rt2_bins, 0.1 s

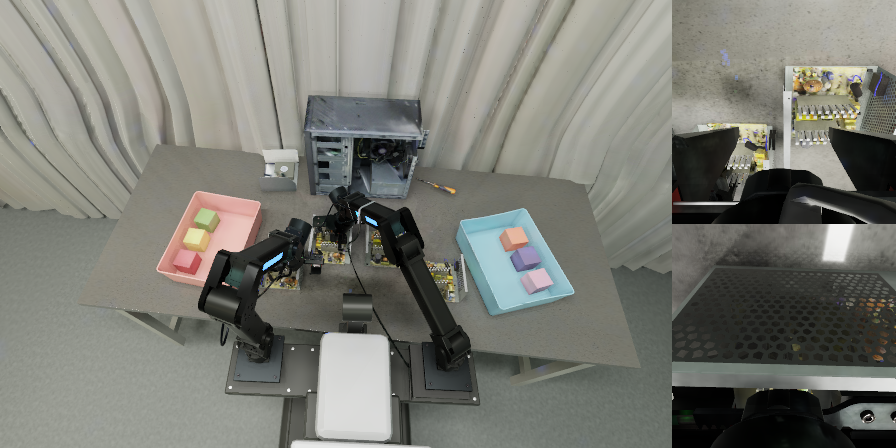R 428 71 23, 1 30 -95, -100 2 -1, 31. L 253 177 139, 19 -1 -98, 3 100 -1, 83. Camera -188 37 1146, 51 2 -86, 4 -100 0

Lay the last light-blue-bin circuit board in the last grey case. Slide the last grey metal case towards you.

0 127 127 141 127 128 128 157 128 128 128 128 128 128 0
